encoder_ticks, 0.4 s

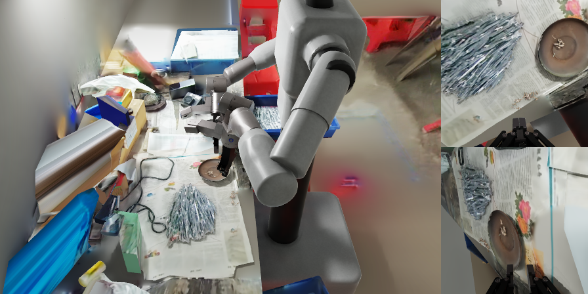R joints -1 36 -28 -87 78 59 12, 275 -71 36, 0 82 -57, 0 -57 -82, 18. L joints -50 52 86 -129 -132 37 79, 245 145 126, 10 -4 -99, -42 -91 -1, 0. Camera 262 1018 1003, 0 -75 -66, -100 0 0
2032,2460,1729,1061,2938,2714,2181,18,1479,2635,3024,583,543,2473,2951,0

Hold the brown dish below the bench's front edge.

2083,2429,1651,1112,2951,2667,2167,17,1479,2635,3024,583,543,2473,2951,0
